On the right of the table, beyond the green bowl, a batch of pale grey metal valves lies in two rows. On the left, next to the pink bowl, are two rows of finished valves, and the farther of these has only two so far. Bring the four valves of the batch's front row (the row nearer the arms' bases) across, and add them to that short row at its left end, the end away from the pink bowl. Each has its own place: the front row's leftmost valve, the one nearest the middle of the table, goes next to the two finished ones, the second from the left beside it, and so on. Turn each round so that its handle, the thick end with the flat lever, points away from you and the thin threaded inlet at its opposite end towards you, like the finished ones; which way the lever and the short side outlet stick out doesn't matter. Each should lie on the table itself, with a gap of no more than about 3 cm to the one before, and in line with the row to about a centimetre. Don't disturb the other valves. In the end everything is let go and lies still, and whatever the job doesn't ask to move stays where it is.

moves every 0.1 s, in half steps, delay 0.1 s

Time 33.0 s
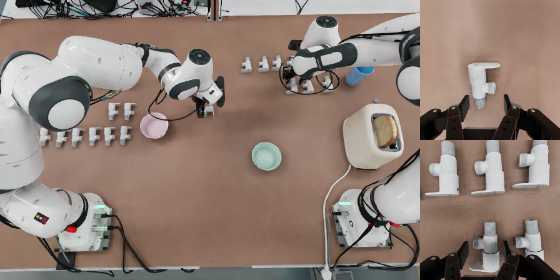C570 R592752410499600500600500495058e622611324 L485751374498600499503499400058e409615317

R498518507 L518532508503496495500
R497518508 L518532508503496495500
R497518508 L515530508502494496500
R497514508 L516526510503494497500
R497512508 L516522510503494497500
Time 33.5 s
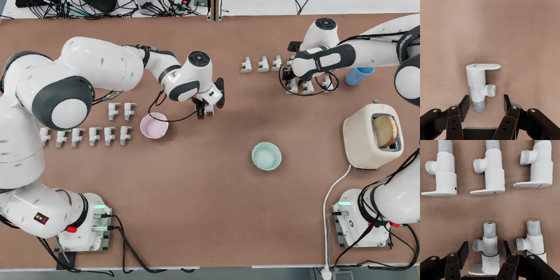C570 R592754409499600500600501495058e622611324 L485753374498600499503499400058e409616318

R497508508 L519520510503496497500
R498508510 L519518510502496496500
R498506510 L519518510502494496500
R498504510 L516518510502494496500
R499502508 L515514508
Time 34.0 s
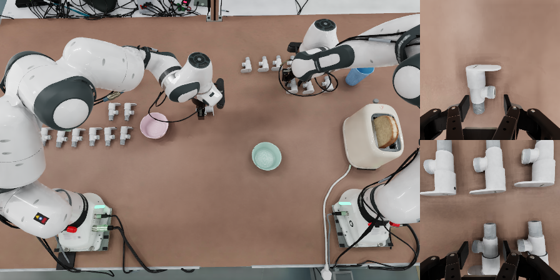C570 R591755410499600500600501495058e622612325 L485755374499600499504499400058e409617318

R500502506 L511508506
L507500505
L504496502
L502494499
L500496497
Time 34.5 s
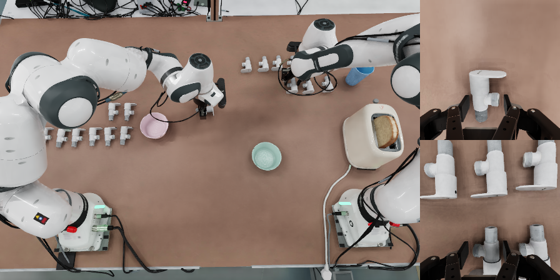C570 R591756411499600500600501495058e622613326 L487757376500600500505500400058e410619320

L499498496
L497498497
L497498497
L496498498
L496498498
L496498498
L496498498
L496498498
L496498498
R500498500500498500460 L496498498500500500460
R500498500500498500460 L496498498500500500460
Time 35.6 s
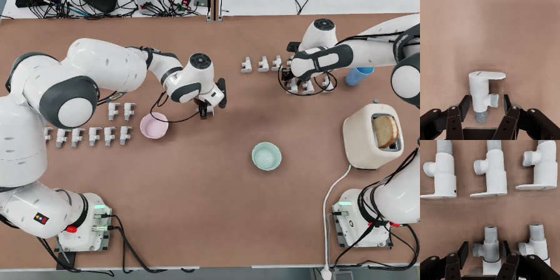C570 R591756411499600500600501495057e622613326 L487756375500600500505500400057e410619320

R500498500500498500460 L496498498500500500460
R500498500500498500460 L496498498500500500460
R500498500500500500460 L497498497500502500460
R500498500500500500460 L497498497500502500460
L497498497
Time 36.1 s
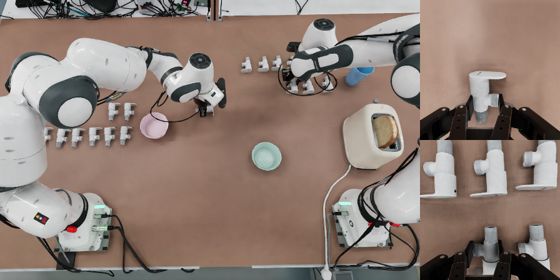C570 R591756411500600500600500496041e622613326 L487756376500600500505500400041e410618320

L497498497
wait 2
R500478500 L497478497
R500460500 L499458498
R493434498 L489432499
R488416495 L482410500
R470412487500490500490 L460408500500490500490
R453418477501480502490 L444414496499480498490
